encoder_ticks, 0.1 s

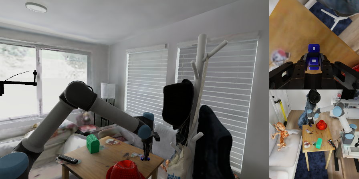R joints -204 -53 83 -120 -90 16, 686 -162 57, -1 1 -100, -65 -76 0, 24. Camera -48 -754 608, 71 70 -10, 71 -70 5
-277,1443,2998,685,1027,2233,24

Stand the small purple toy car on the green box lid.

-276,1437,2996,687,1028,2234,0
